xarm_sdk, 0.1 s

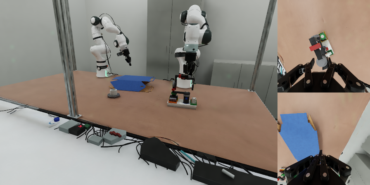R 45 -82 199, -5 34 -94, -99 -17 -1, 0. L 504 638 224, 5 1 -100, -96 27 -4, 59. Camera 1665 804 487, -85 -41 -32, -43 90 0
right.set_servo_cartesian([44.8, -82.1, 198.6, -179.5, 20.1, -80.2])
right.set_gripper_position(4)
left.set_servo_cartesian([504.3, 637.6, 224.0, -177.7, 1.3, -105.7])
left.set_gripper_position(565)

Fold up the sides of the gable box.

right.set_servo_cartesian([44.7, -82.2, 198.7, -179.6, 20.0, -80.2])
right.set_gripper_position(1)
left.set_servo_cartesian([501.7, 636.0, 222.0, -178.0, 1.0, -106.1])
left.set_gripper_position(768)
